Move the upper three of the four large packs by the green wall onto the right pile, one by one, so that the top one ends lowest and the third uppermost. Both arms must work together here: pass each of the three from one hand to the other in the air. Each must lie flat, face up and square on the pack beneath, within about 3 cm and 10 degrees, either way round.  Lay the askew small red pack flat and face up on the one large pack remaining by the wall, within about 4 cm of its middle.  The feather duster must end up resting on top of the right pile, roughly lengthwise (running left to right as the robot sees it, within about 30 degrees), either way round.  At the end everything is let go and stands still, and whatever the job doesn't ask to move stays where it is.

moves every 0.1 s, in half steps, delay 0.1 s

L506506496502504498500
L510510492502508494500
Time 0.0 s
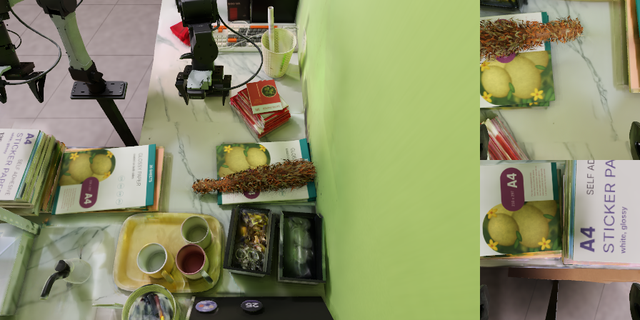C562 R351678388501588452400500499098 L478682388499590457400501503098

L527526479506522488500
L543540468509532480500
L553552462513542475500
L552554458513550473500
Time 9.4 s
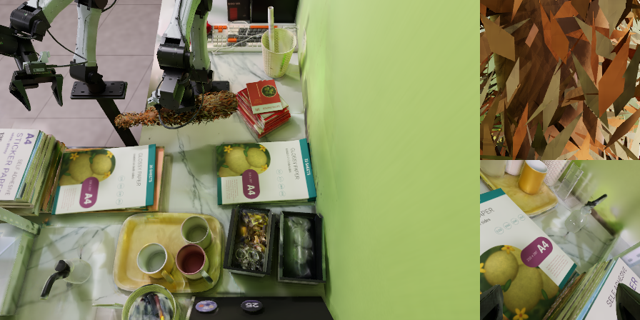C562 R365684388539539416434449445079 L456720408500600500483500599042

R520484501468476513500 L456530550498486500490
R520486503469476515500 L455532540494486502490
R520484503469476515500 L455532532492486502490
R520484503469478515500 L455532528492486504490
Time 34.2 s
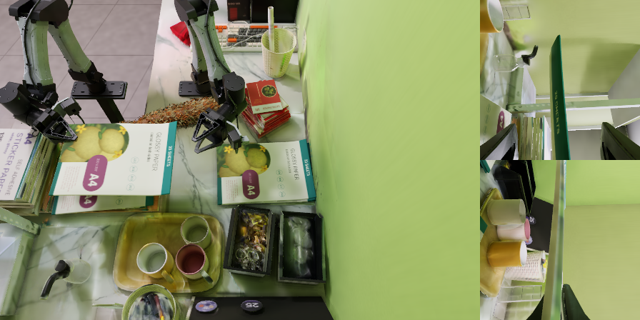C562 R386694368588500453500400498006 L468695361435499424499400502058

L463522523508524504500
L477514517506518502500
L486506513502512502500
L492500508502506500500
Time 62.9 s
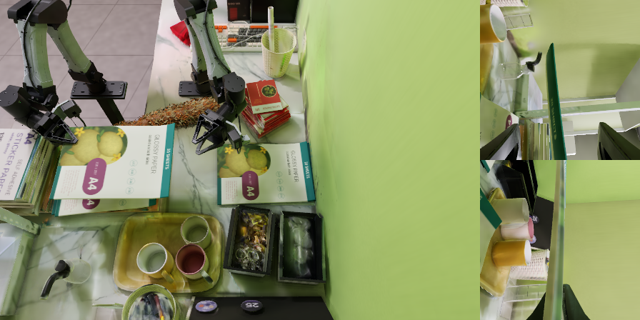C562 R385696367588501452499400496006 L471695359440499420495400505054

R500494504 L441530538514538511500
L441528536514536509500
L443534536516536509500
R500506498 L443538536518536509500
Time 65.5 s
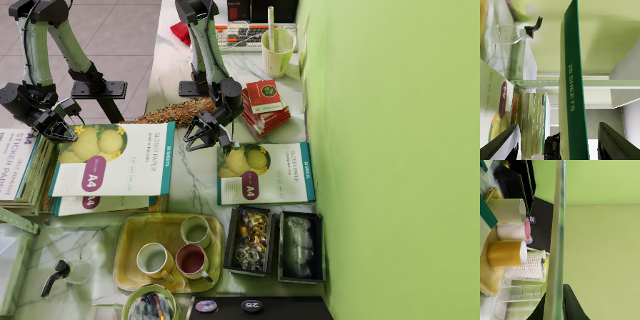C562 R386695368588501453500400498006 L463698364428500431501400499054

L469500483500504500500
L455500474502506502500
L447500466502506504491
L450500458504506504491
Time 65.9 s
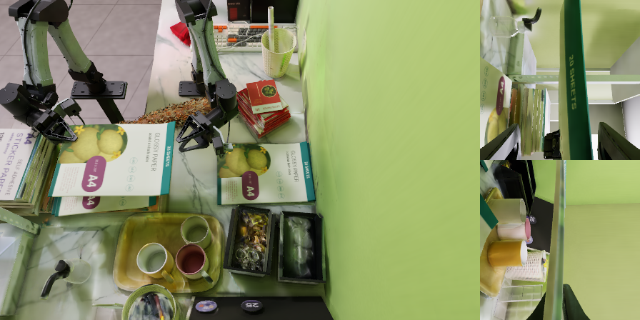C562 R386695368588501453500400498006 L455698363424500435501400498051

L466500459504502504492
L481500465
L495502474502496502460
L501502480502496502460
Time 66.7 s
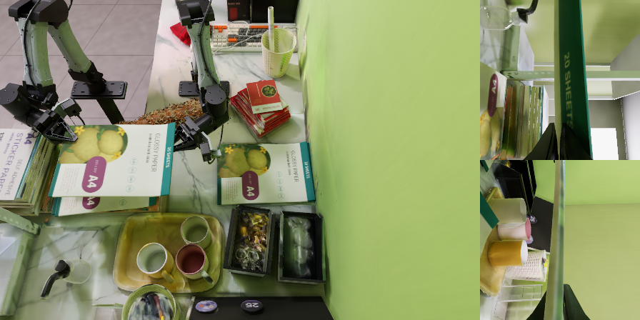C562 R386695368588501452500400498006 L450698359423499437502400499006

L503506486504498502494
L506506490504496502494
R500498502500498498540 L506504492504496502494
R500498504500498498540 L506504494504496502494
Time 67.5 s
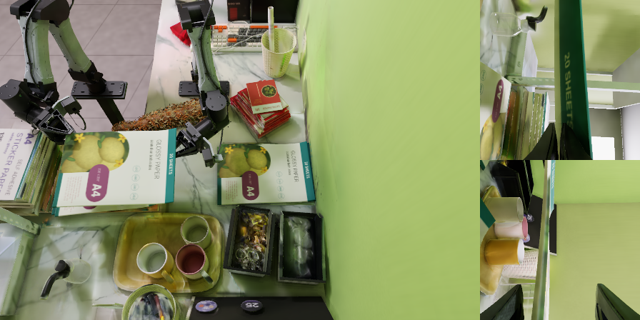C562 R385693371587499450500400501052 L451701356425502434503400493006

R478510553506524500505 L494482508492506498494
R478512549506526498500 L494482508492504498494
R476516543508526498500 L494482508492504498494
R475520539510524498500 L494486508494504498494
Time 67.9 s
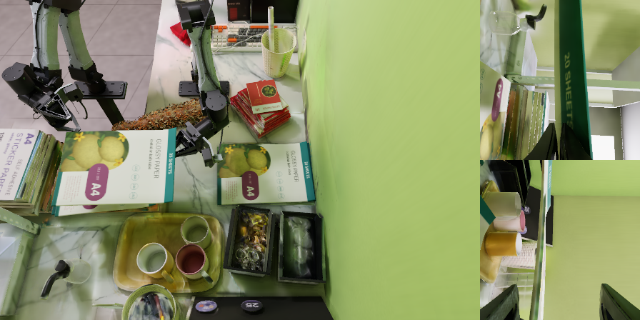C562 R382692381581498442500400503057 L451701356424501435503400494006

R477518531512522498500 L482504513494500494494
R481516527512520498500 L471526517496498492494
R487518517512516496500 L457552526498494488494
R488520506512512496500 L449572528499490484494
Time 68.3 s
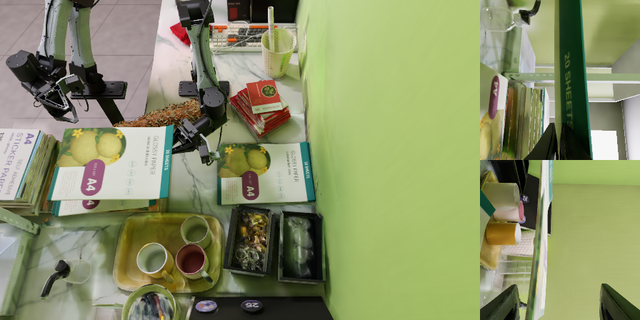C562 R380690387576498435501400504057 L446701360422501437501400498006

R490522498512508496500 L455574524497486482494
R490520496512508498500 L461570518493482482494
R492514498510508498500 L465568515491480480494
R494510498508506498500 L474558509491482482494
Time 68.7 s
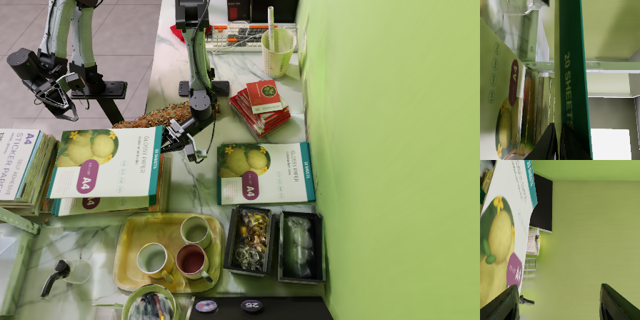C562 R380690388576499434500400501057 L437712365424507435494400497006

R492508498506506500500 L480560501491484486494
R492506498506506500500 L486562491494486490494
R492506498506506500500 L492558490496488492494
R494502498504506500500 L494550492496488494494
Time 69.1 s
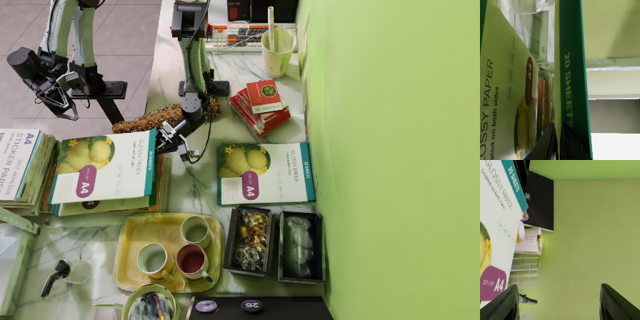C562 R380690388575499434499400500057 L432720366426510433489401497006

R494502496504506500500 L494536494494492496494
R492500496502506500500 L494532494492492496494
R492500496502506500500 L496532496496494496494
R492500494502506500500 L500526498496494496494
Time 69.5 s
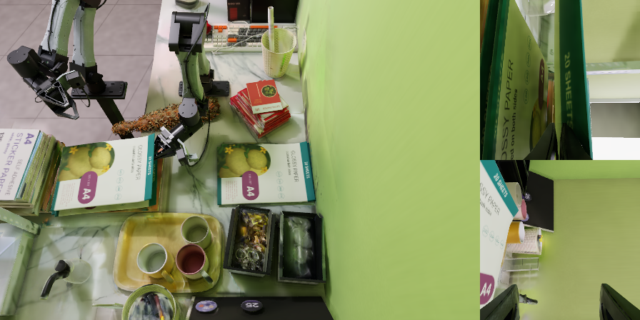C562 R380690389575499434499400500057 L430725365427510432489401498006

R494500496502506500500 L500522500496494498494
R492498496504506500500 L500526500496494498494
R492498496504506500500 L498532502498494498494
R492498496504506500500 L498532502
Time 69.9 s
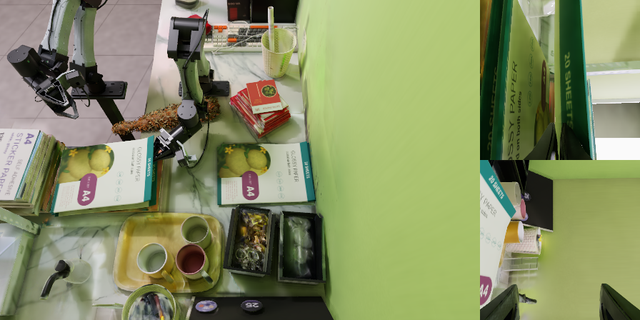C562 R380689389575499434499400500057 L429726365428509432488401500006

R492498496504506500500 L500526502
R492500496502506500500 L502520502
R492500494502506502500 L504516502
R492502492 L506516502
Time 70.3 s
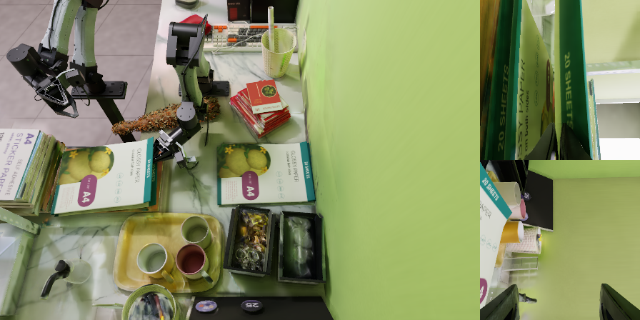C562 R380689389575499433499400499057 L429728365428508431488401501006

R494500492 L504518504
R494500494 L504518504
R494500494 L504520504
R496502496 L504518504
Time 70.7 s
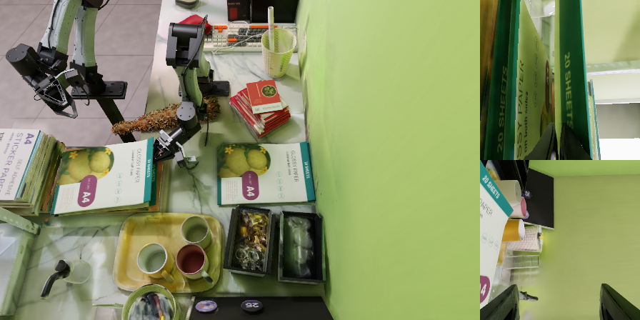C562 R379689389574500432499400499057 L429729365429508431488401500006

R498502498 L504510502
hold
hold
hold
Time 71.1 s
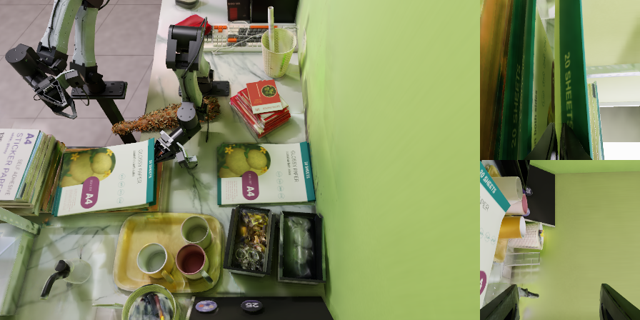C562 R379689388573501431500400498057 L429730365430509430488401499006

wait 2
L498502500502502496514
L498502500502502492510
L498502500503500482514
L496504500505500470505
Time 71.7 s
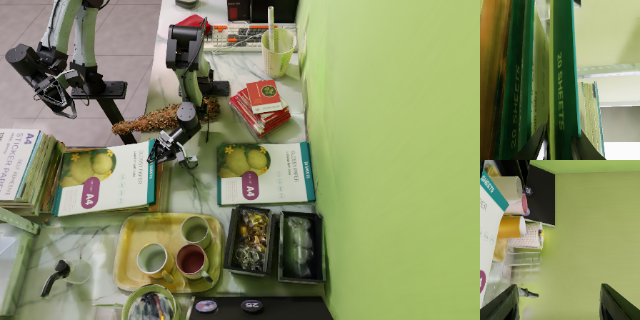C562 R379689388573501431500400499057 L429729365430510430486401501017

L496508498508500460511
L496520498512498452508
L500536498518498445512
L500546502522496443509
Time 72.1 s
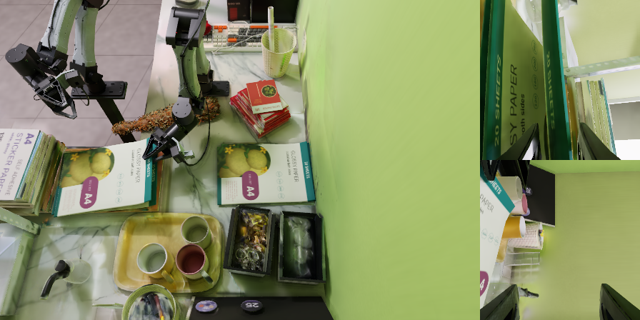C562 R379689388573501431500400499057 L428725365432519429469405505031

L508550504522496449508
R502500500 L514546507522496457500
R520506501 L530542511519498471500
R536512503500496500500 L542530510515498481500
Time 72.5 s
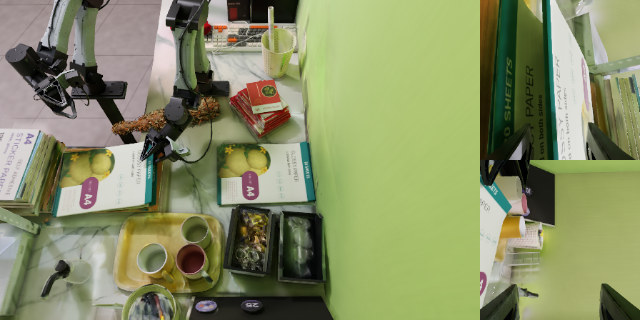C562 R379689388573501431500400499057 L428728365438535430451413499038

R550520502 L544520510512500488500
R550530500506500500500 L544510510508502492500
R548534496506502500500 L539500515508506496500
R544534494506504500500 L539500519510506496500
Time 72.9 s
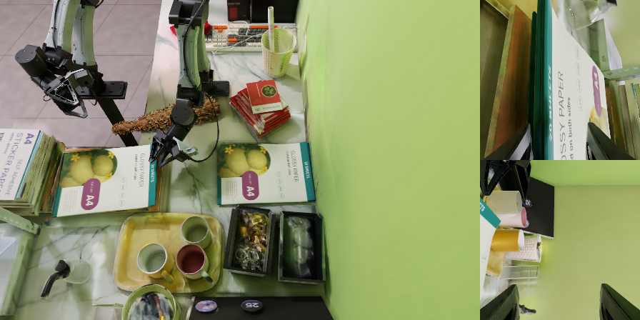C562 R389690390577500436500400500057 L436728364442537427448415498039

R544538492506506502500 L543502520516506493500
R544536492506506502500 L545498518518506491500
R542534492504506504500 L543508516521502483500
R542534490502506504500 L539522519525500477500
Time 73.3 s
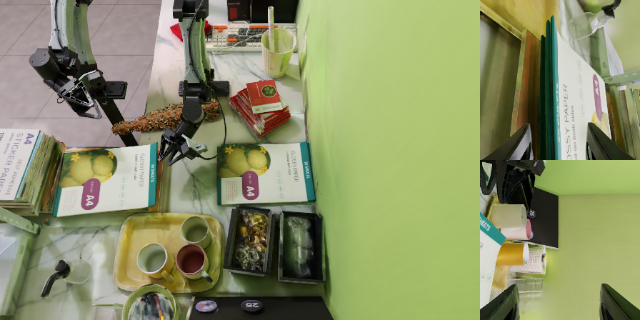C562 R398693391578502438501400498057 L444724363444538426445417498039

R542536490502506504500 L535538523533498471500
R544534492502506504500 L543546520537496465500
R546532492500506506500 L549548518539494461500
R546530492498506506500 L553548522538494459500
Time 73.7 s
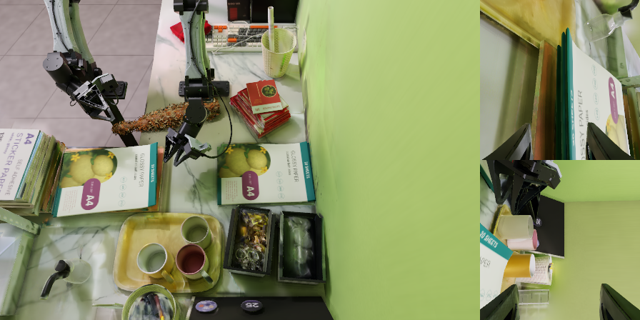C562 R407697391580504440502400496057 L449725362451550428434425492039

R548532492498506506500 L555552526540494456500
R550532492498506506500 L557558530544496454500
R554530494498504506500 L559562530548498452500
R556528494496504506500 L559564532552500452500
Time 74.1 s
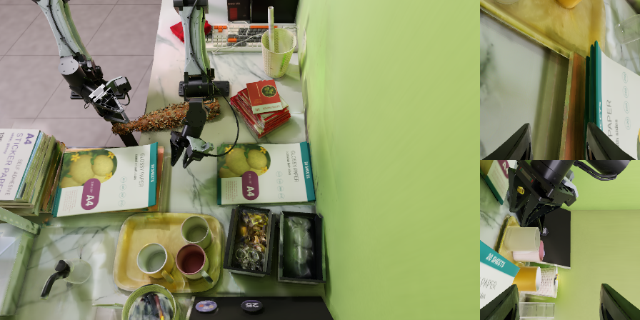C562 R417702391581508442506400494057 L456726360465564432421441485039

R558524492494504506500 L561564536554504450496
R562516492492504506500 L564562542556506450500
R564508488488504506500 L564560546558508450500
R568500487486504505500 L564558550558510452500
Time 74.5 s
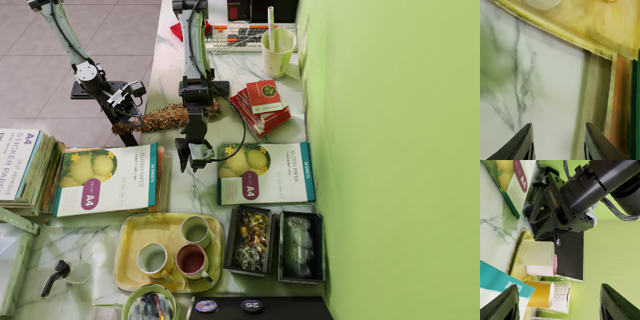C562 R428709393582514444511401492057 L463730357480579442410462480035

R568502487486504505500 L562554552560512454500
R568506489488502504500 L562550556562514454500
R566508487488502502505 L560546556562518456500
R566508487490500502505 L560544560564518458500
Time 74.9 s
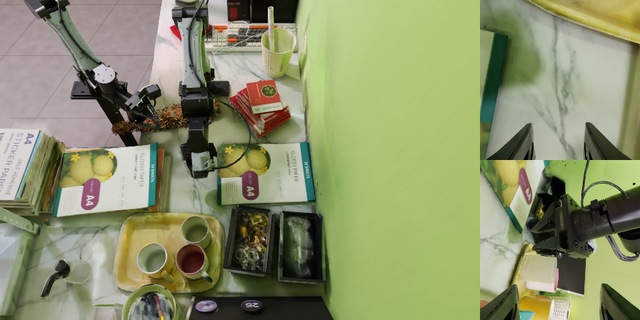C562 R440712393583516446516401494059 L471734356495590457403486481035

R568512489490500500506 L558542562567520459500
R568512491492498500500 L558540564567522459500
R570516493492498500500 L557538566567522461495
R570516493494498500500 L555538570565522466495
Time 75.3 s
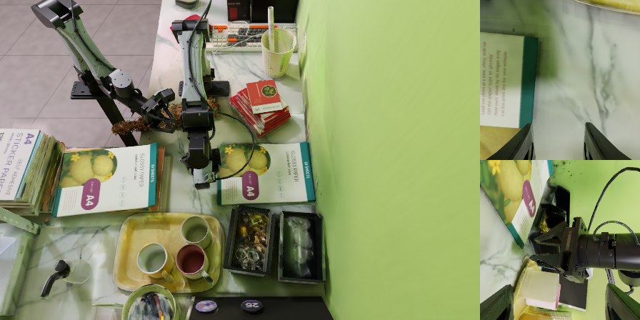C562 R451717392584518448518402496065 L478738354510596473401507489034

R570518495494498500505 L545546568555516474500
R570520495494498500505 L537554569545510482500
R568524495494498502505 L527554565538506491500
R564524496496498502500 L520552561534502493500
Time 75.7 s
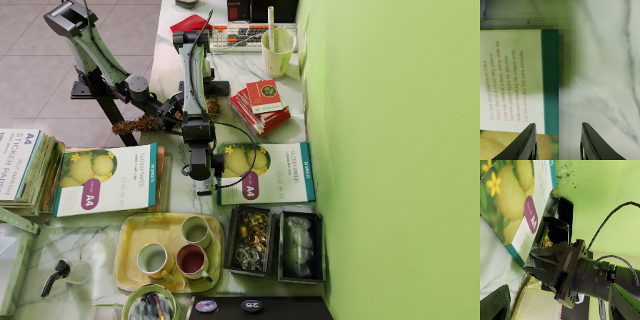C562 R463721392585519450520402497070 L482742355518597482402517497031

R546516496 L514548561532502495500
R538514497496498502500 L510544560530500497500
R532516497 L508538558530500497500
R534520499 L508536556528500497500
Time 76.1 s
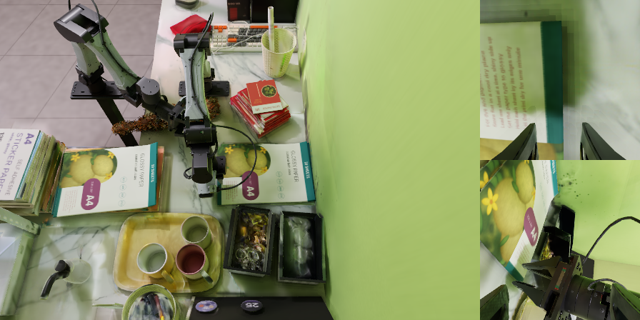C562 R470722391585519451520402498071 L483746355518597483402518498031

R530524501 L508534558530500497500
R524522503498498504500 L508532560530500499500
R518516501 L508530560530500499500
R516512499 L506530560530500499500
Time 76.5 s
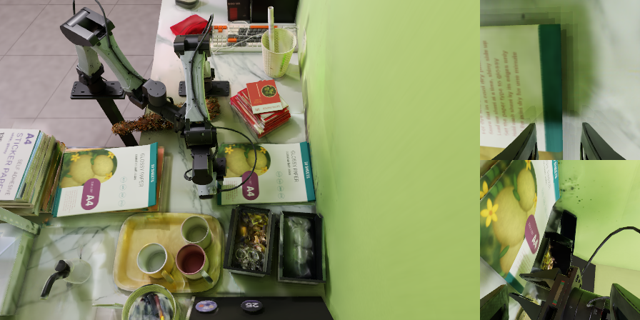C562 R473724391586519452521402498071 L483747354519597483402519498031

R518518501 L506532562530498499500
R520522501 L506532562530498499500
R518524501 L506532564530498499500
R510520502 L506530564530498499500
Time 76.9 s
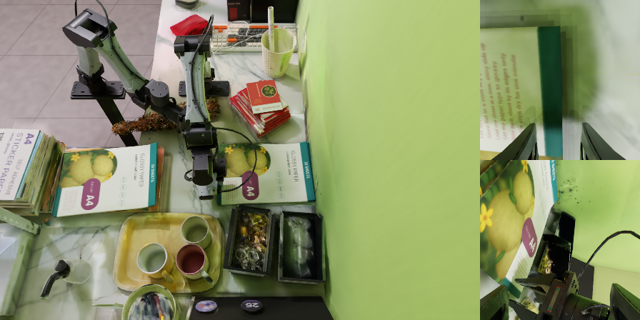C562 R476724391586519452521402498071 L483748354519597483402519498031

R506516502 L506528564530498499500
R504516502 L506526562530498499500
R504514502 L506526562530498499500
R504514502 L506522560530498499500
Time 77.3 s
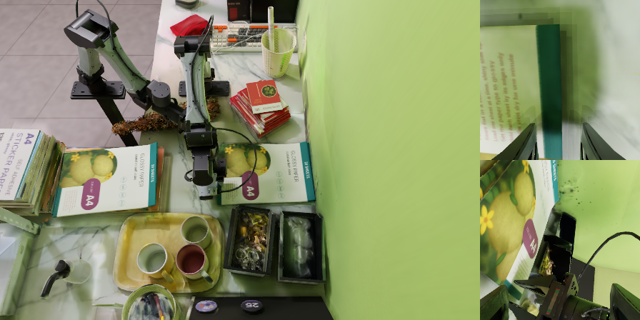C562 R476725391586519452521402498071 L484750355519597484402519498031

R504512502 L504516554526500499500
R502506502 L504516554526500499500
L502516552524500499500
L502514550524500499500
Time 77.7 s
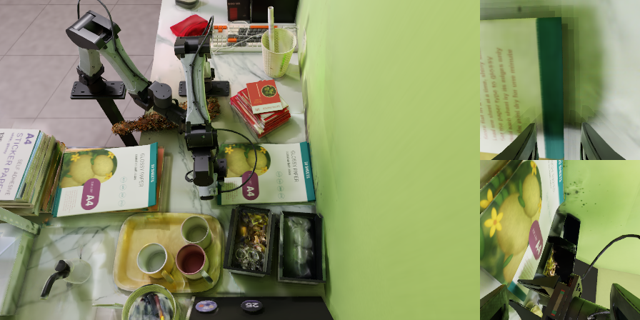C562 R477727391585521452523403498071 L484750356520597485402520498031

L500514546522500501500
L500514544520500501500
L498514540518498503500
L497514538518498503500
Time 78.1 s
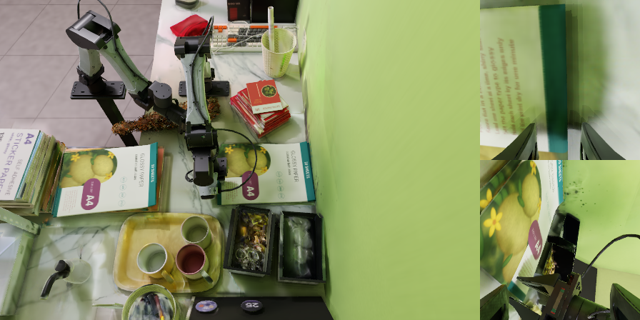C562 R477727391585520452522403499071 L484750357521597487402521499031

L497514538518498503500
L495512536516500503500
L495512532514500503500
L495512530514500503500
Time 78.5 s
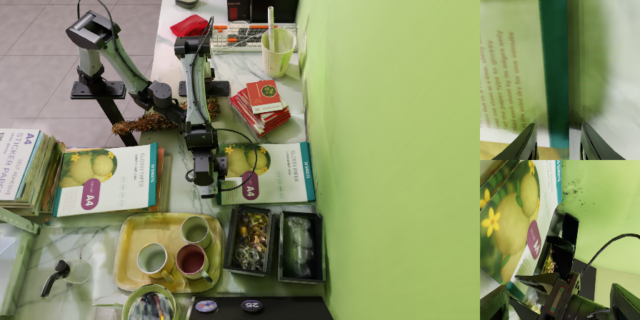C562 R477726391585520452522402499071 L485750358521597489402521499031

L495512528512498504500
L495512528512498504500
L495512528512498504500
L495512526512498504500
L495512526512498504500
L495512526512500504500
L493512524510500506500
L495512522510498506500
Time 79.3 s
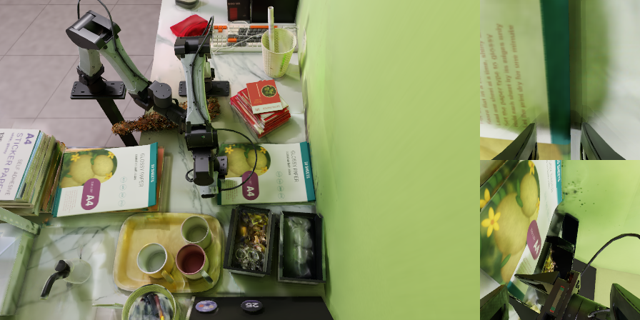C562 R477726391585520452522402499071 L485750359522597490402522500031

L493512522510500506500
L495512520510500504500
L495512520510500504500
L495512520508500504500
L493512520508500506500
L493512520508500506500
L493512520508500506500
L493512520508500504500
L495512520508500504500
L497508520508500506500
L499504520508500506500
L507502520508500506500
L515500519508500506500
L521500515506498506500
L524502511504500504500
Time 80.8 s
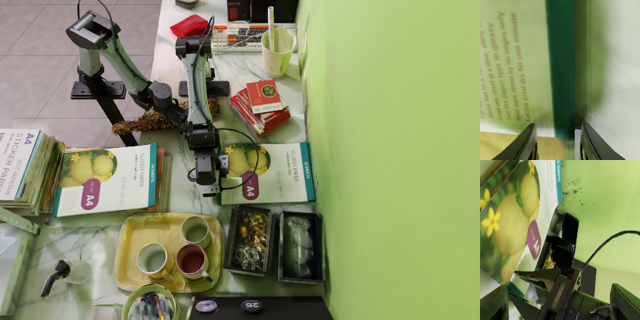C562 R477726391585520452522402499071 L486750361520598494402520500031

L526502503
L500500500500500500500
L500500500
hold
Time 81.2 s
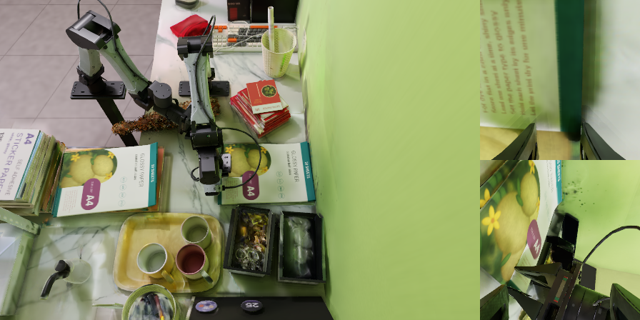C562 R477726391585520452522402499071 L487750362519598495402519500031

hold
L496500500
L490500500
L494500500
L500498500
L508498498
L514498497
